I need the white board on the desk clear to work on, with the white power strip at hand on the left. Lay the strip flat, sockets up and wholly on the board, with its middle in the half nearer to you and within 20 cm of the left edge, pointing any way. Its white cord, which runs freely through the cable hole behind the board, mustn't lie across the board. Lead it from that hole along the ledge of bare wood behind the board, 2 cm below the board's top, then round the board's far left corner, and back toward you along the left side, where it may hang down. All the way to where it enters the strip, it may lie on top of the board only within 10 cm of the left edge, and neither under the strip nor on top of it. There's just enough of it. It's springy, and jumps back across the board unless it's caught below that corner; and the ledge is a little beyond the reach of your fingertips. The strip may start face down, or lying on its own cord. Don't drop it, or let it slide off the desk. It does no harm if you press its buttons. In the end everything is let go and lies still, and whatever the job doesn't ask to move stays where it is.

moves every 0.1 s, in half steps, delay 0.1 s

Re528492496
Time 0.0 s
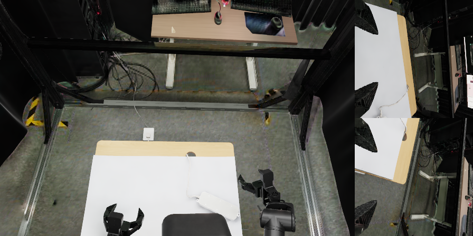C561 R594837362478561576596501528095e587765235 L454806313512556582599503484095e444736180

Re557484492
R504504494e571478493
R502504494e570474497
R502504494e570470503
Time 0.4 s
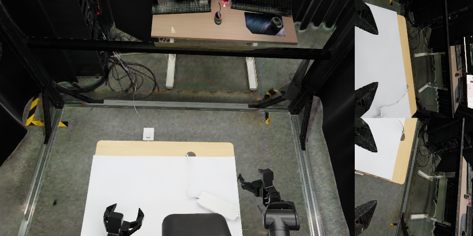C561 R593836363478560577596502526095e597761235 L454806313512556582599503484095e444736180

R504504494e568468507
R505508492e573462513
R509510493e579456520
R509508493e580450526
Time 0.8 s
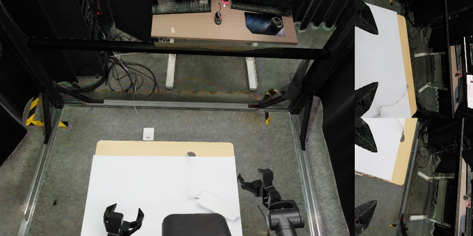C561 R592836363476559577596501528095e608756237 L454806313512556582599503484095e444736180

R513508491e578446532
R515508491e575442538
R519510489e571440543
R521510490e565438549
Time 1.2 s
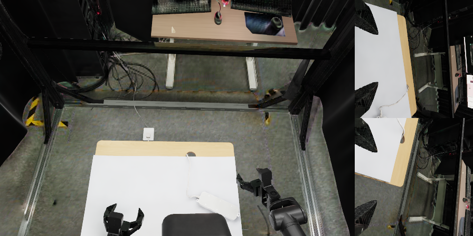C561 R591836364476559577596501530095e617750241 L454806313512556582599503484095e444736180

R527510488496506498500e558436552
R531508490496506498500e554434558
R533508490496506498500e542444549
R533506490498506498500
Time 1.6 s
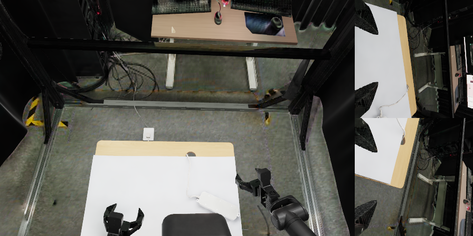C561 R589836363474560576595502531095e624743248 L454806313512556582599503484095e444736180

R541506489498508496500
R541510487496510498500e523470520
R537510487496510498500e521470520
R543508489496510498500
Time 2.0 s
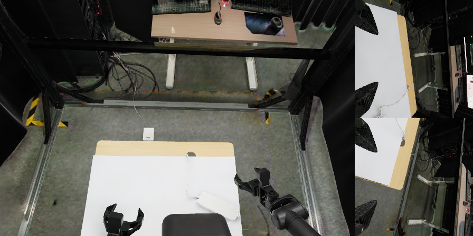C561 R588836364474559576595501532095e626740251 L454806313512556582599503484095e444736180

R545508487496512498500
R545510485496512498500
R525516482496506500500
R511518481
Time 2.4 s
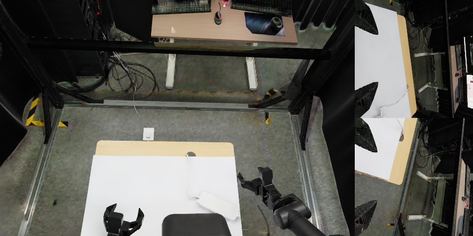C561 R593835364477559577596500528095e627738252 L454806313512556582599503484095e444736180

R505514484
R505506492
R500504496
hold
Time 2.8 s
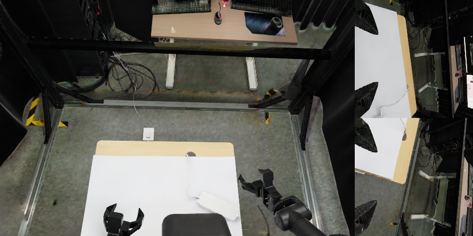C561 R594836362478561576596500528095e628738252 L454806313512556582599503484095e444736180

hold
R495504492498496500500
R491506485498492498500
R480510472496484496500
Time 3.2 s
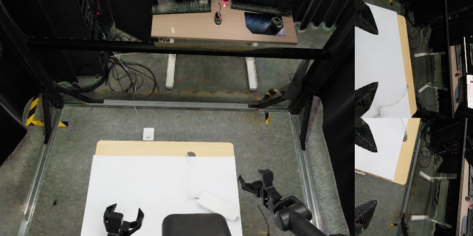C561 R593837361476561575595500530095e628737252 L454806313512556582599503484095e444736180

R471514460492478495500
R464518449490472493500
R460516445491466491500
R474510466494480494500
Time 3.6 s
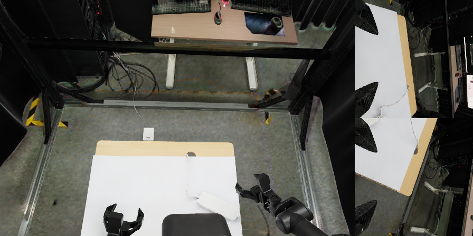C561 R587840353467566567589498546095e630735252 L454806313512556582599503484095e444736180

R476510468494482496500
R464516451492470493500
R476512466494480496500
R476510468494480496500
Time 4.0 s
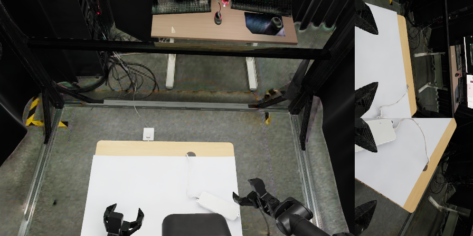C561 R581843344459571557579497561095e631733253 L454806313512556582599503484095e444736180

R464514451492470493500
R474510466494482496500
R474510468494482494500
R465516453493470491500
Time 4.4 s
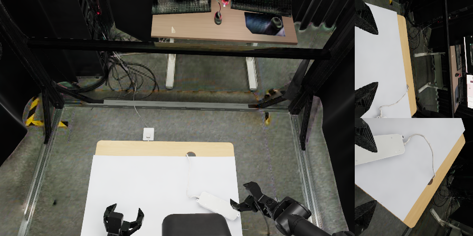C561 R575846336454575547568497573095e631732253 L454806313512556582599503484095e444736180

R472508468494480498500
R474510468494482496500
R464516451492472493500
R470510468494480498500
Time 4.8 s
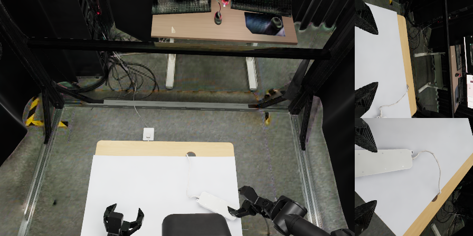C561 R569849327449580533553498585095e631733255 L454806313512556582599503484095e444736180

R473516482496486498500
R474528478496484496500
R472526478496486498500
R481524489498492498500
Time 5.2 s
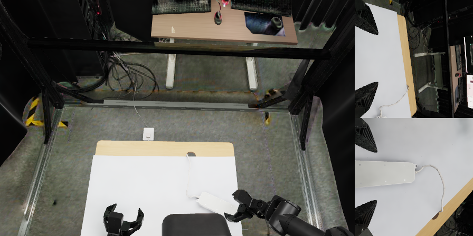C561 R564853323448581526544500590095e629735256 L454806313512556582599503484095e444736180

R486524497
R486524495498496500500
R486518495
R490514499
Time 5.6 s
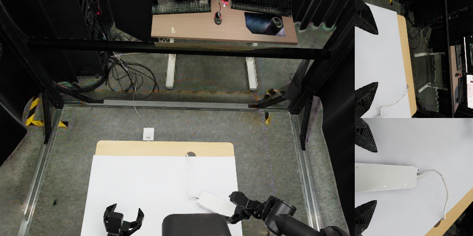C561 R562857322448582524542500591095e626738258 L454806313512556582599503484095e444736180

R492514499
R492514499
R492514499
R492512501
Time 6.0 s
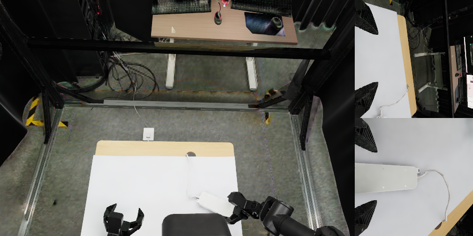C561 R561860322448582524542500591095e624740258 L454806313512556582599503484095e444736180

R496506500
R496502500
hold
hold
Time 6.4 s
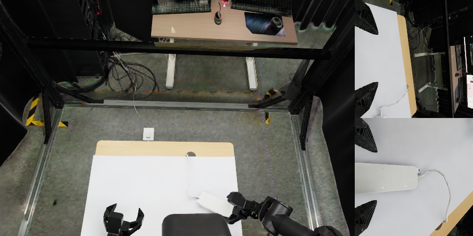C561 R560861322448582524542500591095e623741259 L454806313512556582599503484095e444736180

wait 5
R500502502
R500506506
R493516510
R487524511
R479532512
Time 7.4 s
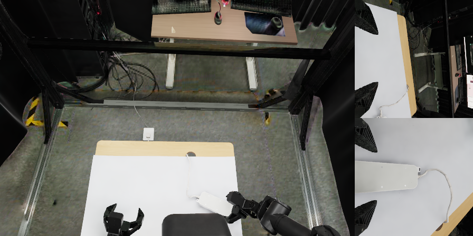C561 R560864324448582524542500591095e620744260 L454806313512556582599503484095e444736180

R475538514
R473536512
R475532510
R488518505
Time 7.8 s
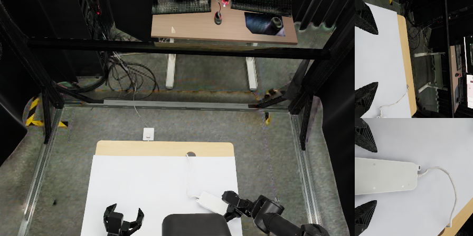C561 R555871326448582524542500591095e614748262 L454806313512556582599503484095e444736180

R492510503
R496510504
R494506502500498500460
R498502500500498500460
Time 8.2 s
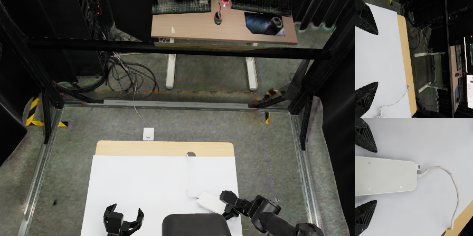C561 R554873327448582524541500591091e611750263 L454806313512556582599503484095e444736180

R500500502500500500460
R500500500500500500460
R500500500500500500460
R500500500500500500460
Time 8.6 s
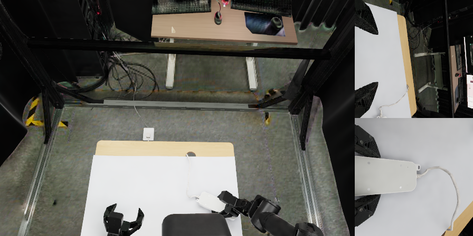C561 R554873327448582524541500591070e611750263 L454806313512556582599503484095e444736180

R500500500500500500460
R500498500
hold
R500486500
R500476500
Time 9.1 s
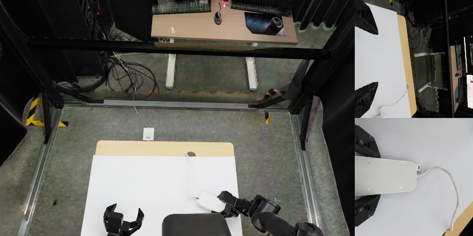C561 R554872326448582523541500591070e612750263 L454806313512556582599503484095e444736180

R500470502
R502470504
R502480504
R502490504
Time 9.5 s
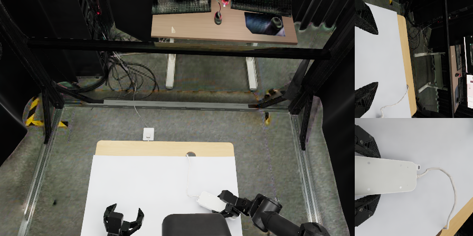C561 R554868326448582523541500591070e615747263 L454806313512556582599503484095e444736180

R500496504
R500496504
R500496504
R500496504
hold
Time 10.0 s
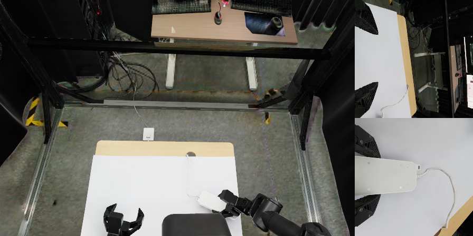C561 R554867326448582523541500591070e616747262 L454806313512556582599503484095e444736180

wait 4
R496492498498502500490
R492484495496504500490
R484464497494510504490 Le460494505
R480448497490514505490 Le445490508
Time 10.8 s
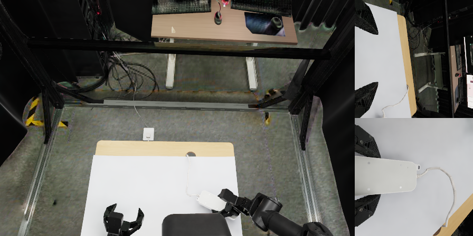C561 R552863326448582523545503589070e618745262 L454806314511556582599502485095e442736181

R476436498485518507490 L508502497498502496500
R474432500483522509490 L510502495497498492500
R482454503489514507490 L504500496498498494500e455490509
R482458501487514509490 L512496495497496488500e451488508
